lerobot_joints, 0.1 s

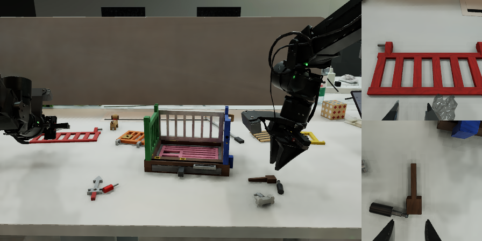R joints 11 111 86 -61 -14 -82, 362 -192 48, -3 25 -97, 100 5 -1, 30. L joints 9 117 65 24 5 3, 548 381 47, 86 6 -50, 6 -100 -1, 25. Camera -228 17 343, 95 0 -32, 0 -100 0
{"right_j1.pos": 11.3, "right_j2.pos": 111.5, "right_j3.pos": 85.8, "right_j4.pos": -60.9, "right_j5.pos": -14.0, "right_j6.pos": -81.6, "right_grip.pos": 33, "left_j1.pos": 9.4, "left_j2.pos": 117.3, "left_j3.pos": 64.8, "left_j4.pos": 24.1, "left_j5.pos": 4.7, "left_j6.pos": 3.3, "left_grip.pos": 28}

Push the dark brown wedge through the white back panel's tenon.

{"right_j1.pos": 11.5, "right_j2.pos": 112.2, "right_j3.pos": 83.2, "right_j4.pos": -56.8, "right_j5.pos": -14.4, "right_j6.pos": -81.2, "right_grip.pos": 34, "left_j1.pos": 9.4, "left_j2.pos": 117.3, "left_j3.pos": 64.8, "left_j4.pos": 24.1, "left_j5.pos": 4.7, "left_j6.pos": 3.3, "left_grip.pos": 29}
